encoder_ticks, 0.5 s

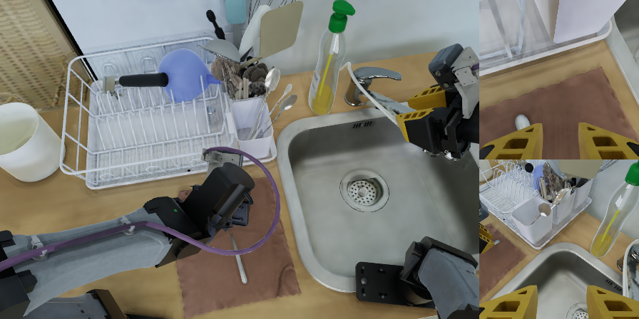R joints -20 53 61 -76 -57 -65, 210 -249 431, 65 57 -51, 66 -75 1, 30. L joints -43 79 33 -5 -19 -34, 218 26 218, 59 -32 -74, -34 -93 13, 21. Camera -74 21 882, 48 -2 -88, -14 -99 -5
1816,2656,2747,1185,1400,1312,30,1554,2951,2418,1990,1828,1659,21

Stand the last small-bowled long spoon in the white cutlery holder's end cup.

1816,2656,2747,1185,1400,1312,30,1529,3030,2505,1822,1743,1422,22
